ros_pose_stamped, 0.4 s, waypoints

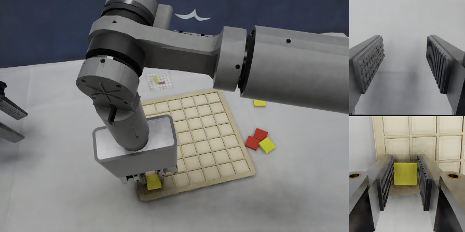R 409 74 32, 19 -6 -98, 4 -100 6, 23. L 516 304 88, 0 -37 -93, -100 -5 2, 41. Camera 186 62 519, 58 -8 -81, -15 -99 -1
right_pose: {position: {x: 0.4086, y: 0.0736, z: 0.0323}, orientation: {x: 0.995, y: 0.021, z: 0.097, w: 0.030}}
right_gripper: {position: 0.0231}
left_pose: {position: {x: 0.5156, y: 0.3045, z: 0.0881}, orientation: {x: 0.712, y: -0.677, z: 0.129, w: 0.137}}
left_gripper: {position: 0.0415}

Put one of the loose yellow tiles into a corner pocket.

right_pose: {position: {x: 0.4080, y: 0.0754, z: 0.0299}, orientation: {x: 0.995, y: 0.022, z: 0.096, w: 0.028}}
right_gripper: {position: 0.0128}
left_pose: {position: {x: 0.5156, y: 0.3044, z: 0.0881}, orientation: {x: 0.711, y: -0.678, z: 0.130, w: 0.136}}
left_gripper: {position: 0.0434}
